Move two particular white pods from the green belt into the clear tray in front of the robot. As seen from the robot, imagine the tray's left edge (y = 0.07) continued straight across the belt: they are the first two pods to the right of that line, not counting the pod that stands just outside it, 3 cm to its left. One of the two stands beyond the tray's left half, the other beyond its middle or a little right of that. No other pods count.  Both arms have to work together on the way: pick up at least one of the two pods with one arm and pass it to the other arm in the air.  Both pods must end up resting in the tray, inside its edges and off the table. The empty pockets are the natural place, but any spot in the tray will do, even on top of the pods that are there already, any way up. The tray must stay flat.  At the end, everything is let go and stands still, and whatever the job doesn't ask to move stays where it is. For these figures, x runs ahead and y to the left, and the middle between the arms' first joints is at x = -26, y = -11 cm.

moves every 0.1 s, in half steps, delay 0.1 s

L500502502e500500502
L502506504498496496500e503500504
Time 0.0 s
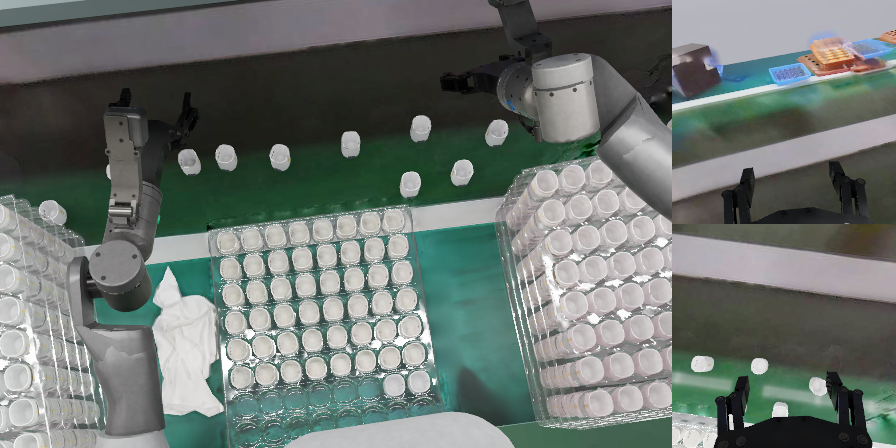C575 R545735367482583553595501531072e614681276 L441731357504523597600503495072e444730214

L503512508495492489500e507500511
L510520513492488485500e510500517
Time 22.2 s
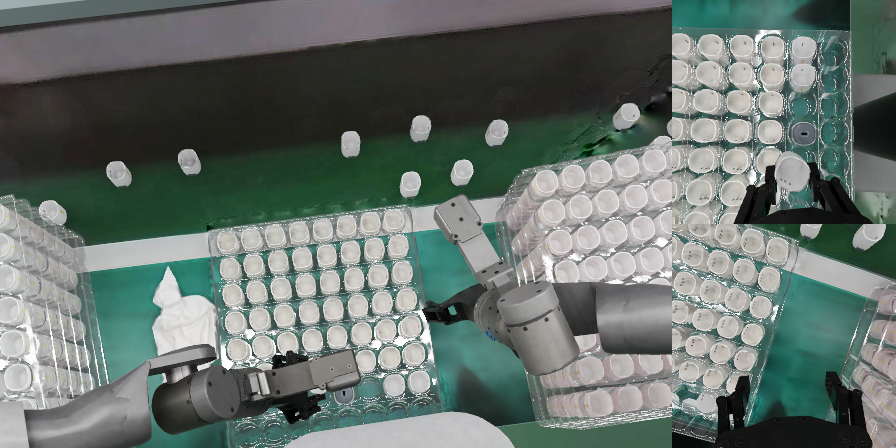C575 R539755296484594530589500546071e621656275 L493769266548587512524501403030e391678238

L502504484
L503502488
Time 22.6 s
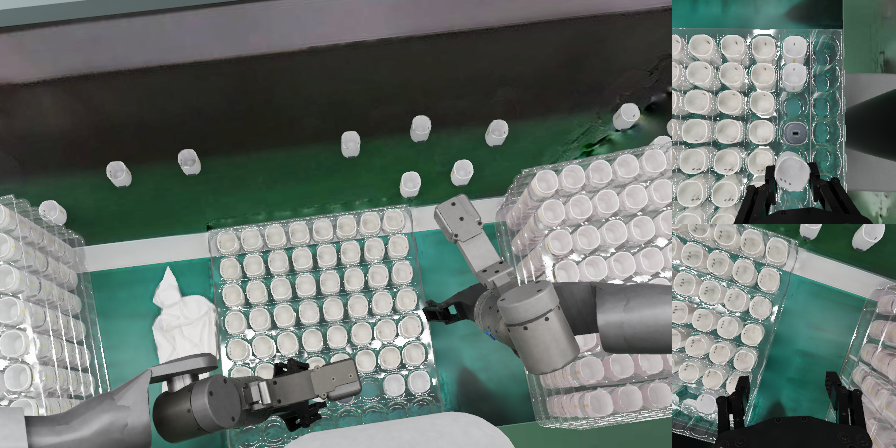C575 R539755296484594530589500546071e621656275 L493769264549587512523501403030e391679237

hold
hold
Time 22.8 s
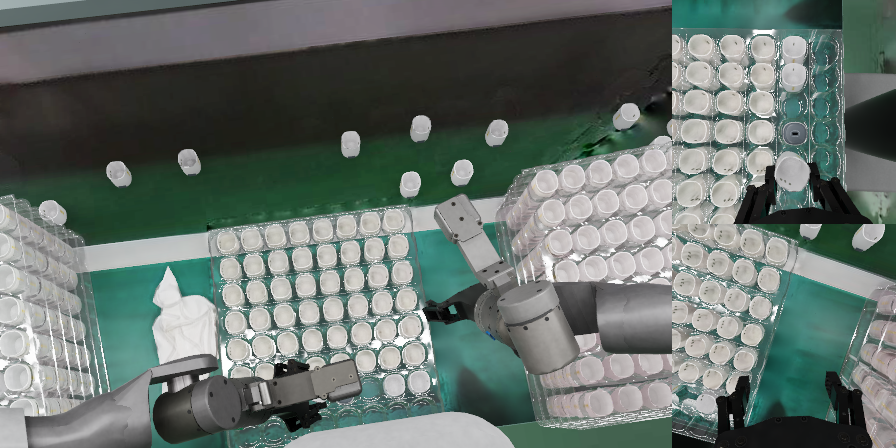C575 R539755296484594530589500546071e621656275 L493769264549587512523501403030e391679237

hold
L501514494
L499526492
L499532494
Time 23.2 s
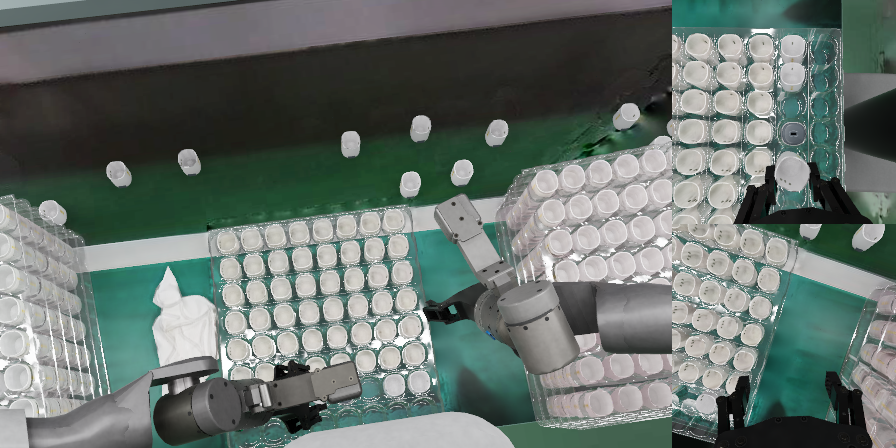C575 R539755296484594530589500546071e621656275 L493771263549586512523501403030e392679237

L500532498
L500526500
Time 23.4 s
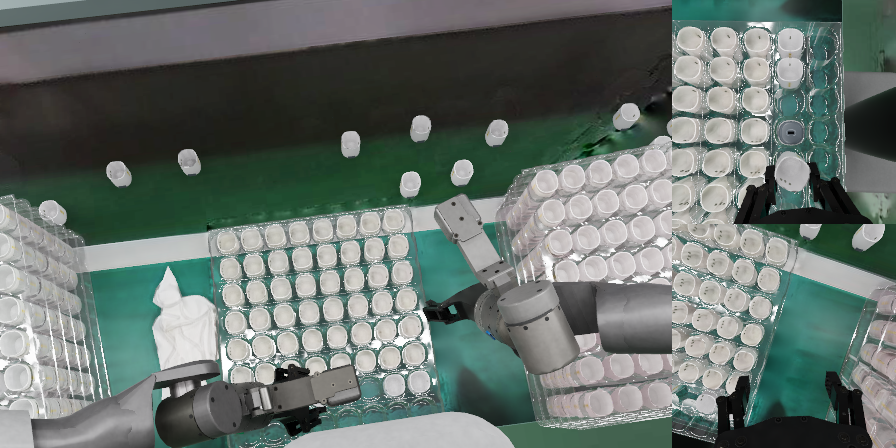C575 R539755296484594530589500546071e621656275 L493774263549587512523500403030e392680238

L500524500
L500516502
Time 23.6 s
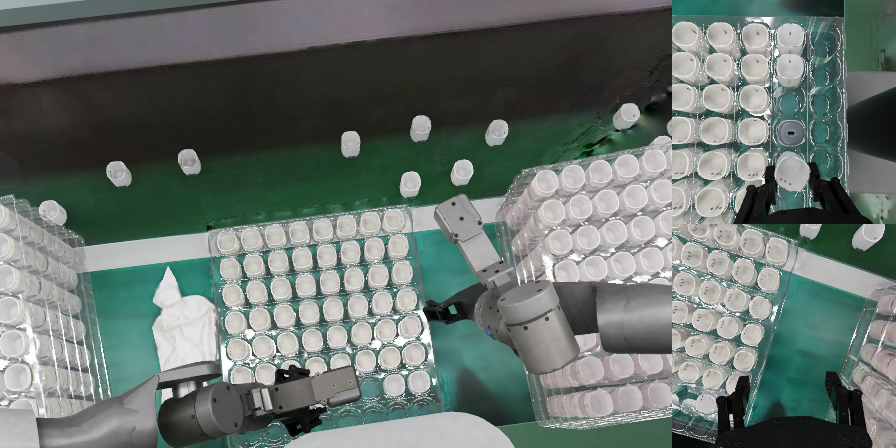C575 R539755296484594530589500546071e621656275 L493776263549587512523500403030e393682238

L500510502
L500504502500500500514
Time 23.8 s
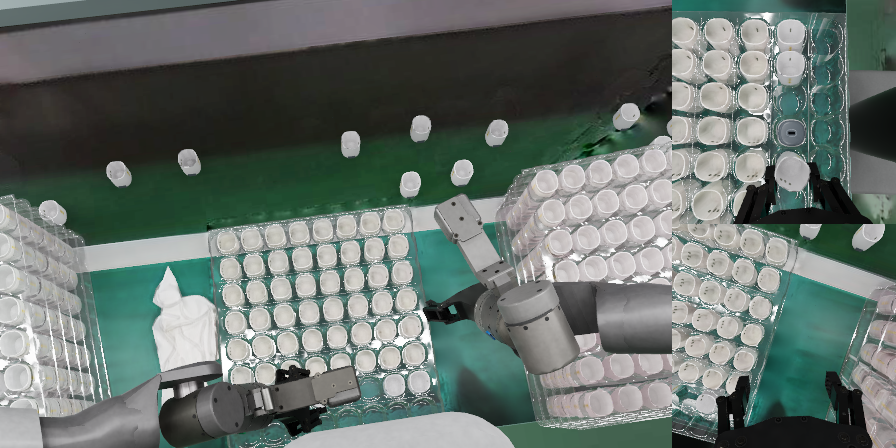C575 R539755296484594530589500546071e621656275 L493778263549587512523500403030e393682239

L500502500500500500508
L500502500500500500505
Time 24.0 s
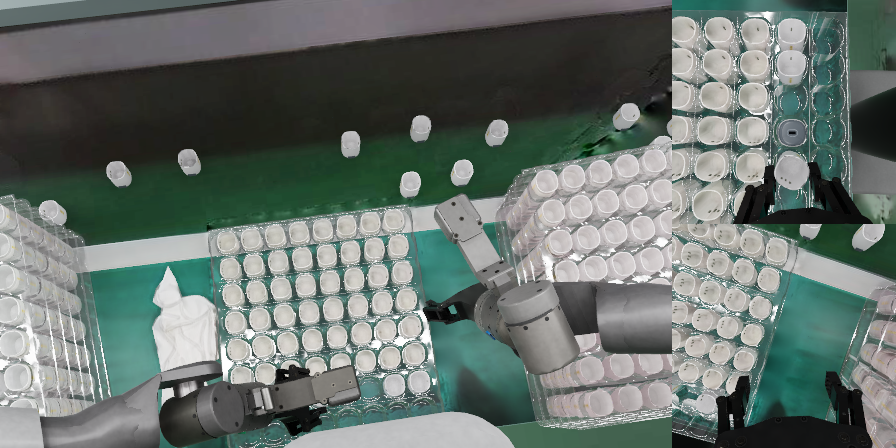C575 R539755296484594530589500546071e621656275 L493778263549587512523500403036e393682239

hold
hold
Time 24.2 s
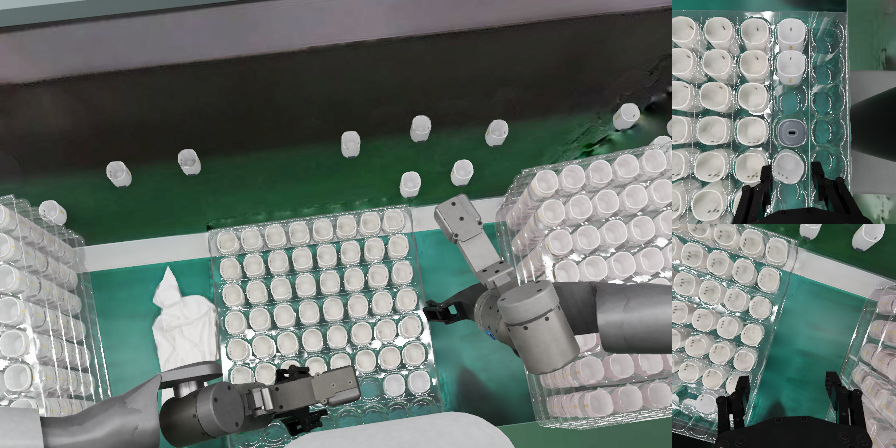C575 R539755296484594530589500546071e621656275 L493778263549587512523500403038e393682239

hold
L500488500
L500476500
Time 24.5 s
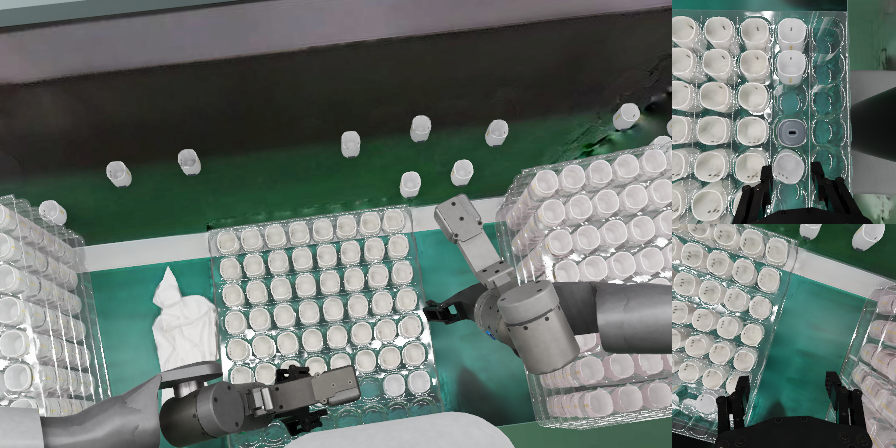C575 R539755296484594530589500546071e621656275 L493778263548587512523500403038e393682239

L502460504
L501454508
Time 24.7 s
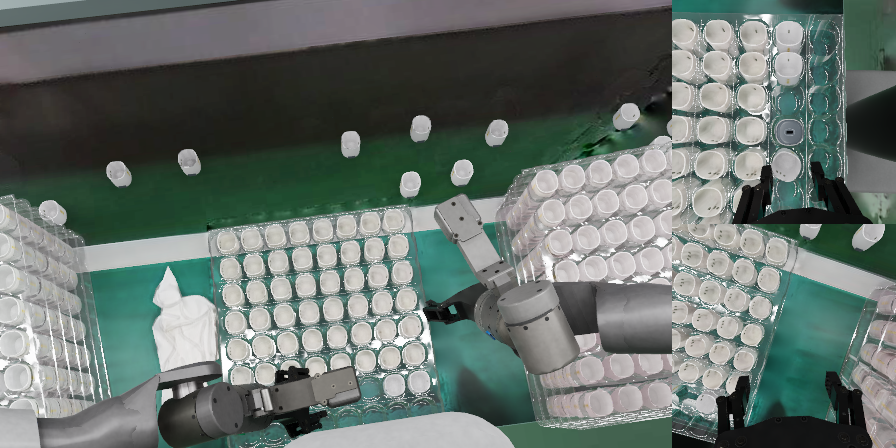C575 R539755296484594530589500546071e621656275 L493775262548587511523500403038e392681238

L495440526502500500534
L489428541502500500534
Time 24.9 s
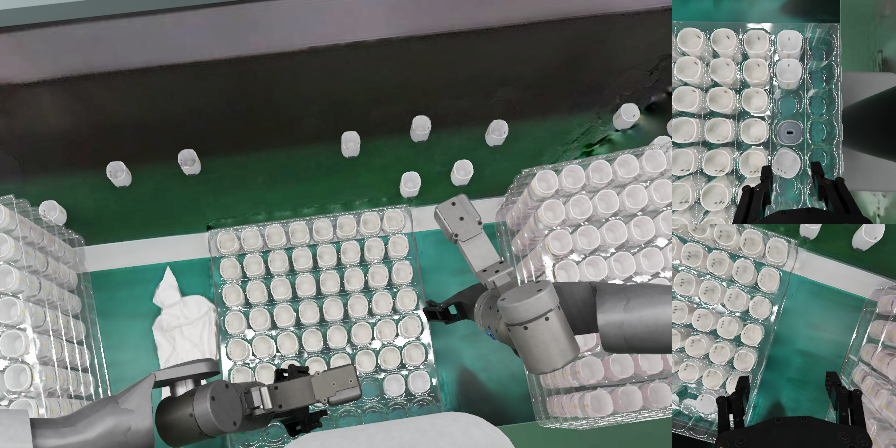C575 R539755296484594530589500546071e621656275 L493771263548587511523499403044e391679237

L485420557504500498523
L483420558504500498505
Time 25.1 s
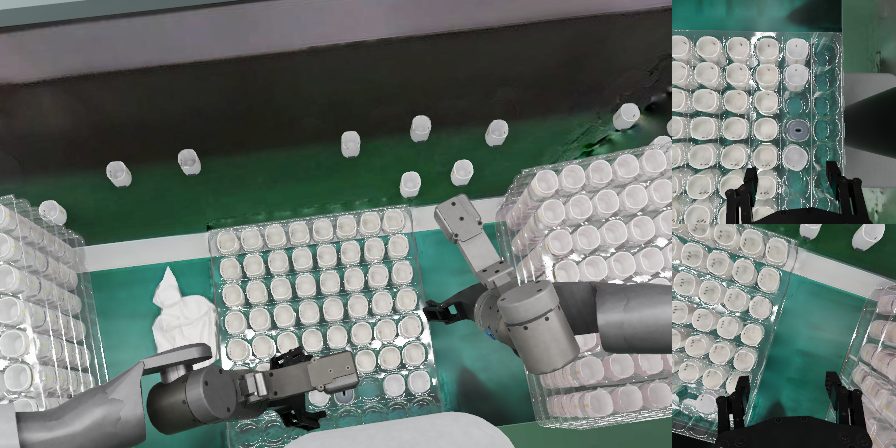C575 R539755296484594530589500546071e621656275 L492764266548587511523499403069e390675237

L487450539
L496478520
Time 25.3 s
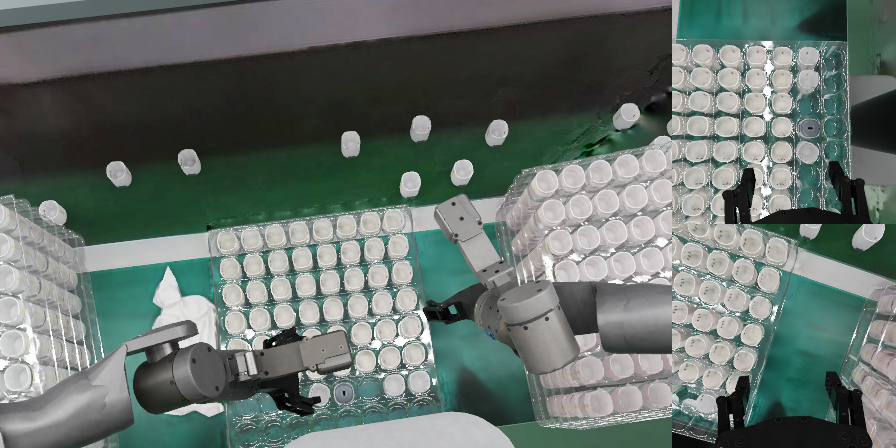C575 R539755296484594530589500546071e621656275 L490757271549587511523500403071e389672236

L500496500
hold
